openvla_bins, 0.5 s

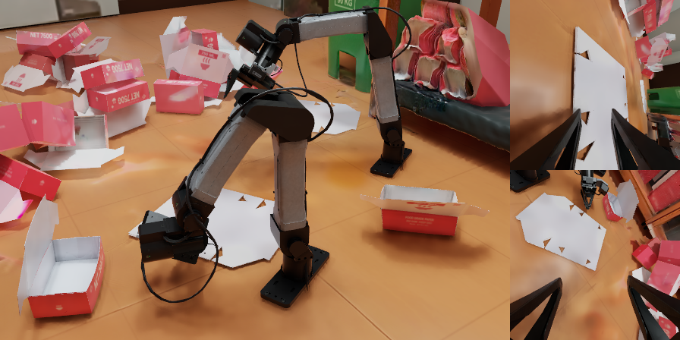R -36 -180 1376, -47 85 -23, -84 -51 -18, 90. L -159 148 1151, -22 7 97, 27 -95 13, 42. Camera 736, -1 -88 -48

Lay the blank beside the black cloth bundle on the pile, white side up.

128 128 128 128 128 128 234 122 91 94 128 128 129 156
